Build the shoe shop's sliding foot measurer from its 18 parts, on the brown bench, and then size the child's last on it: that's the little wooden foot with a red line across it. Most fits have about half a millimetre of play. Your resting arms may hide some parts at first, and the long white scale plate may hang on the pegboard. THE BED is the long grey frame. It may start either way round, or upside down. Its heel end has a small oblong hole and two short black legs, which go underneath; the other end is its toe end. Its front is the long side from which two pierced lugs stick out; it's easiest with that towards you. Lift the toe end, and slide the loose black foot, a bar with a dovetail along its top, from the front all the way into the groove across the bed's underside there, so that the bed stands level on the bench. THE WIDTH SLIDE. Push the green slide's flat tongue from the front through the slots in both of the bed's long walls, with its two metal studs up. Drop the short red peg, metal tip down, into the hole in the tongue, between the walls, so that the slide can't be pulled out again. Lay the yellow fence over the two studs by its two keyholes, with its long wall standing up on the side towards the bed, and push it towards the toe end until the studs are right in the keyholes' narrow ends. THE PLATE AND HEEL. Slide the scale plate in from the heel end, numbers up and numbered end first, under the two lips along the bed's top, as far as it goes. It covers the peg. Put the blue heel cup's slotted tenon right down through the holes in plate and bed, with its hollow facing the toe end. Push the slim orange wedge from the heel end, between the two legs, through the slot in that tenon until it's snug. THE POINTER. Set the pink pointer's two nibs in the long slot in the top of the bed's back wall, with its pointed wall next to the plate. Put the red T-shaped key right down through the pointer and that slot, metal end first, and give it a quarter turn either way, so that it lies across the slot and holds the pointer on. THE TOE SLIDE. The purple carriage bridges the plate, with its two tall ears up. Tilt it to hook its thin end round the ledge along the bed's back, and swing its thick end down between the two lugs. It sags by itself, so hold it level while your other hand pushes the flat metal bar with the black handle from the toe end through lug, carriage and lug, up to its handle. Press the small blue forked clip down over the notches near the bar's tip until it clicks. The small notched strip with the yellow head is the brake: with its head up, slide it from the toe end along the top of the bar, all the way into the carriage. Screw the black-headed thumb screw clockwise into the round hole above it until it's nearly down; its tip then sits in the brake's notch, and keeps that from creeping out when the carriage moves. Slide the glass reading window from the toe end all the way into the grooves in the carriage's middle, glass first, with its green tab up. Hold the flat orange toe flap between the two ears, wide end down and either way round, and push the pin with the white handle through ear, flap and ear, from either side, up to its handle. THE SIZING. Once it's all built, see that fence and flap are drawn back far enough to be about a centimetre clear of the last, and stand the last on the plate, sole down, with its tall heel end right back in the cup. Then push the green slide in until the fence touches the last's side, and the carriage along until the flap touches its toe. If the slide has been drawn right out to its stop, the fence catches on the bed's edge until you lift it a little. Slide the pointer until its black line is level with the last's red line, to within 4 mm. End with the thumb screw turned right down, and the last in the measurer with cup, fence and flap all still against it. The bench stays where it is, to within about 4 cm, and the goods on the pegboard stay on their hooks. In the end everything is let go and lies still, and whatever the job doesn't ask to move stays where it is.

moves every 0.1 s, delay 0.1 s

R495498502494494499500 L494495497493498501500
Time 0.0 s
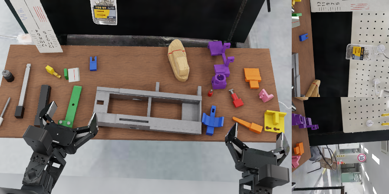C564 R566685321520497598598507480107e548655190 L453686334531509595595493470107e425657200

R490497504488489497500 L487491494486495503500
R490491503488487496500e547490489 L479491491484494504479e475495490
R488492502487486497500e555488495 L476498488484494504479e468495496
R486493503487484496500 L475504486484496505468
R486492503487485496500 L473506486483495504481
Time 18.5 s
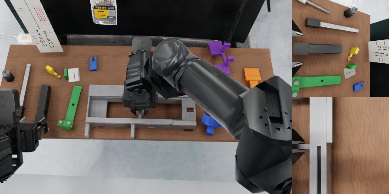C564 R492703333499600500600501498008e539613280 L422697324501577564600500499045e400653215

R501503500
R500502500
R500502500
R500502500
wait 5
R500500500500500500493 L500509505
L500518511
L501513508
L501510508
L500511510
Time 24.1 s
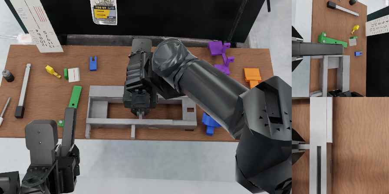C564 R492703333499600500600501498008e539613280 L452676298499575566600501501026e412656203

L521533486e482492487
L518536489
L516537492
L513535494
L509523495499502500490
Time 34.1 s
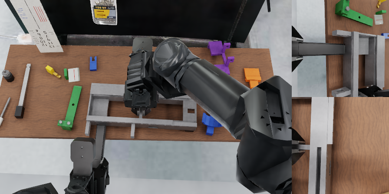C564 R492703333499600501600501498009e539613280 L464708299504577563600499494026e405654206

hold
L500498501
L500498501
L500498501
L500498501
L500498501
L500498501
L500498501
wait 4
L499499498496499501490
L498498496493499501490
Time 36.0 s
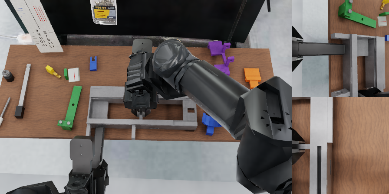C564 R492703333500600500600500498008e539613280 L463706298503580559600500496026e407655206

hold
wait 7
L503502498
L505504497499499498490
L506504496
L504502496
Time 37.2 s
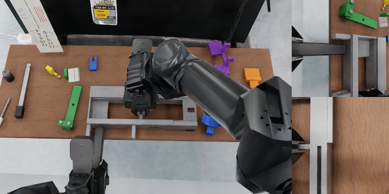C564 R492703333500600500600500498008e539613280 L463707298502581559600499497026e407655206

L503502496
L503502496
L503502497
L503502497
L503502497
L503502497
L503502497
L502502497
L502502497
L502502497
L502502497
L501502497
L501501498
L500501499
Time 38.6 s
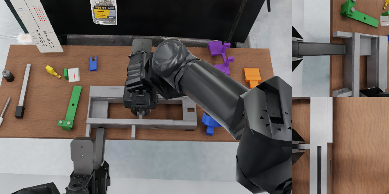C564 R492703333499600500600501498008e539613280 L464707297503581559600498497026e408655205

hold
L499500499499500501490
L499500499498499501490
hold
L498500502
L498500502
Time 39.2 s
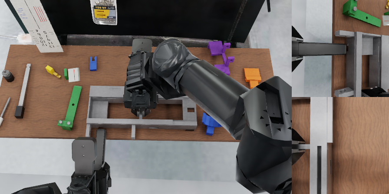C564 R492703333499600500600501498008e539613280 L465707296503582557600498498026e409656206

L498500502
L498499502
L498499502
L498499502
L498499502
L498499502
L498500502
L498500502
L498500502
L498500501
R500498500500500502493 L494499501499500501490
R501497500 L491498501497500501490
R502499500 L488498502496500501490
L488498503496499501490
L487498503497499501490
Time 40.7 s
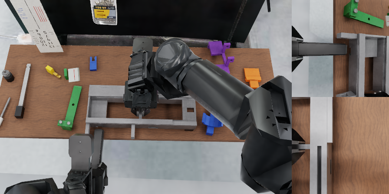C564 R492702333497600500600503499008e541613280 L462707296503585553600499497026e408656207

L488498502497499501490e492498508
L486498502496499501490e491498509
L487498503496500501490
L487498503497499501490
L487498503497499501490
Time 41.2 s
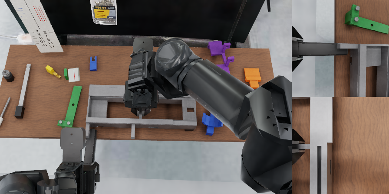C564 R492702333497600500600503498008e541613280 L458706296503589546600499497026e407656211

L488498502497500501490
L488498503497499501490
L488498503496499501490
L488498503496499501490
L487498503497499501490
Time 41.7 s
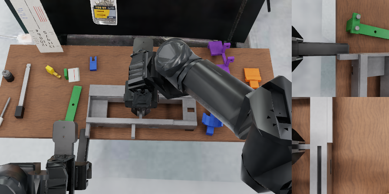C564 R492702333497600500600503498008e541613280 L453706296502592539600499497026e406656214

L488498503497499501490
L488498503496499501490
L488497503496500501490e488496512
L488498503497500501490e484494511
L487498503497499502490
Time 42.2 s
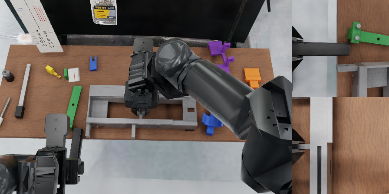C564 R492702333498600500600502498008e541613280 L448705297502595532600499497026e404655219

L490498502497499501490
L489498502497500501490
L487498502496500501490e480490512
L488498503496499501490e477488514
L487499502497500502490
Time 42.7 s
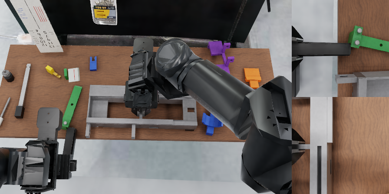C564 R492702333498600500600502498008e541613280 L443704297501597524600499497026e398652224

L490499501497500501490
L488499501496499501490
L488498502496500501490e477484515
L488498502496500502490e473480516
L487499502496500503490
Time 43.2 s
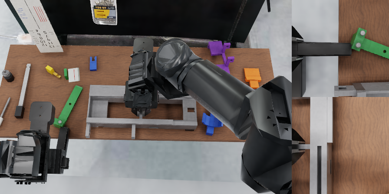C564 R492702333498600500600502498008e541613280 L438704297501599517600499498026e390647229

L490499501497500501490
L489499501497500501490e484485511
L489498501496500501490e481481514
L487499501496500502490
L489499502496500501490
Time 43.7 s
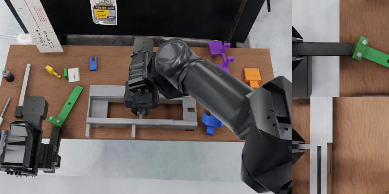C564 R492702333498600500600502498008e541613280 L434703298500600510600500497026e383640236

L489499501496500501490e488484512
L490499501497500502490e485481513
L489499501497500503490
L493499501
L492500501498500501490
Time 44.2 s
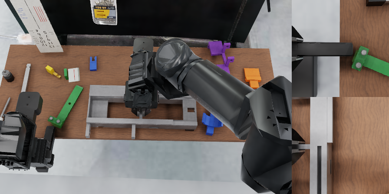C564 R492702333498600500600502498008e541613280 L429702298499600503600501498026e379633241

L492499500497500500490e490484510
L492499500e489481511
L493500500
hold
hold
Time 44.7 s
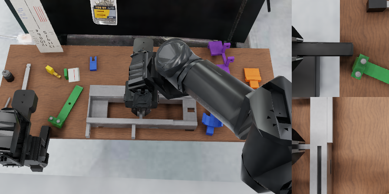C564 R492702333498600500600502498008e541613280 L427702298499600500600501497026e376629243

hold
L506497487
L512494473502500501490
L516494465
L510496478e489488492
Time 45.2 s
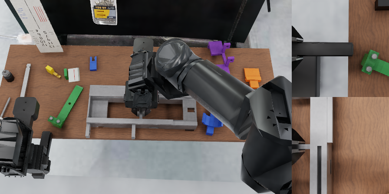C564 R492702333498600500600502498008e541613280 L429700292498600502600502498026e374628240

L515499483502501499490e493491497
L522499483504501500490
L531501474503501499490
L520501482
L523502490501501499490e506506504
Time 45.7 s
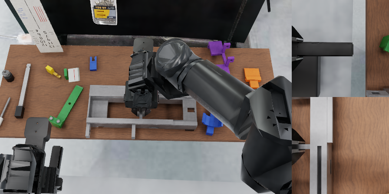C564 R492702333498600500600502498008e541613280 L438700282498600506600502498026e372628236

L530503498503500500490e512512509
L539503497504501499490
L525501498
L521501507502501499490
L524504518503500500490e518510519
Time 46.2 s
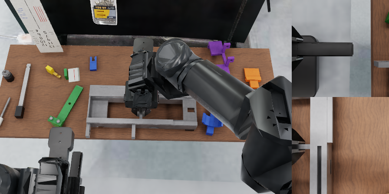C564 R492702333498600500600502498008e541613280 L451702280498599511600502497026e378634238

L529504521503500499490e520509523
L519501516503500500490
L511501516
L507503517502500500490
L507503517e505496516
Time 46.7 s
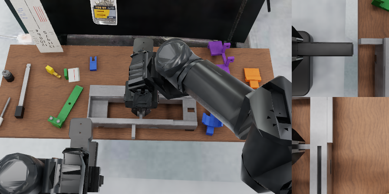C564 R492702333498600500600502498008e541613280 L460704287499599515600502498026e386638245

L506503513e503493516
L504501512
L504500510
L504500508501500499490
L504501508
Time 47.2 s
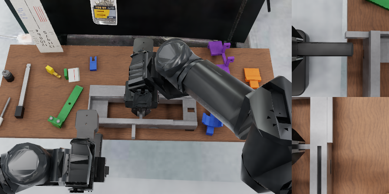C564 R492702333498600500600502498008e541613280 L463706293499599516600502498026e388637251

L504501508e501493512
L504500508e501492513
L501500506
L500500503
hold
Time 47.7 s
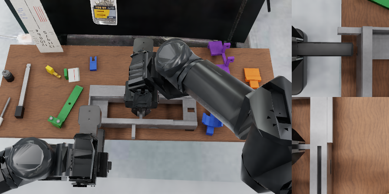C564 R492702333498600500600502498008e541613280 L464706296499599516600501498026e389635254

hold
L501499501502500500490
L500499502503500500490
hold
hold
hold
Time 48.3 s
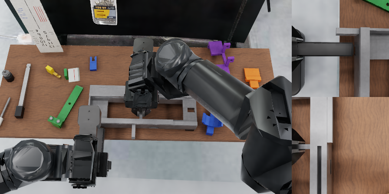C564 R492702333498600500600502498008e541613280 L464706296499598519600501498026e389635254

hold
hold
hold
hold
L501499500
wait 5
L500500501
L500500503
L500500503
L500500504
L500499504e499492509
L500499504e499491511
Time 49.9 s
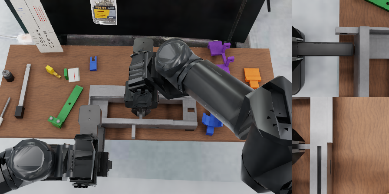C564 R492702333498600500600502498008e541613280 L465706297499598518600501498026e389635254

L498499505
L499500505
L499500506
L500500506
L500500504e500494507
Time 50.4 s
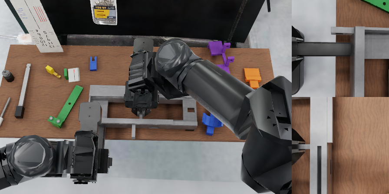C564 R492702333498600500600502498008e541613280 L464706298499598519600501498026e389633257

L500499502e500495506
hold
hold
hold
L499500507
L499500513
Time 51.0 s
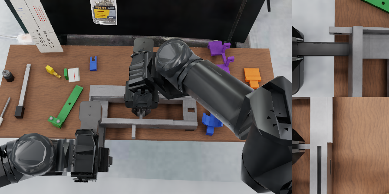C564 R492702333498600500600502498008e541613280 L464706299499598519600501498026e389632259

L499500517
L500500516
L500500511
L500500508e502493509
L500500508e501492510
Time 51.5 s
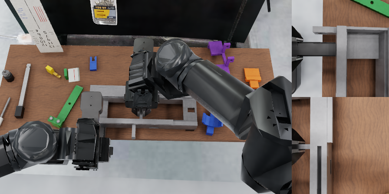C564 R492702333498600500600502498008e541613280 L465706305499598519600501498026e391631262

L499500509
L499500509
L499500508
L499500508
L500500506
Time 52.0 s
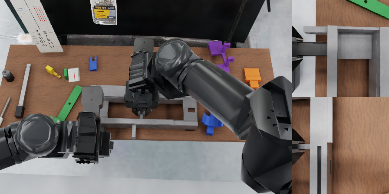C564 R493702333498600500600502498008e541613280 L465706309499598519600501498026e392629264

L500500503
hold
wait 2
L499500501500501500514
L499500501500501500509
L500500501500500501507
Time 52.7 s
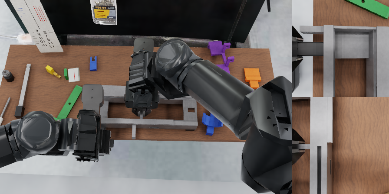C564 R493702333498600500600502498008e541613280 L465706310499598519600501497030e393628265

hold
hold
hold
L499501489502500500500
L500501478505500499500
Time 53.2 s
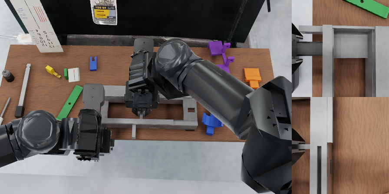C564 R492702333498600500600502498008e541613280 L465706310499598520600502497034e392629265

L501503468505500499500
L502503467504500499500
L502503478502501499466
L500503489500501500466
L499501498500500500479
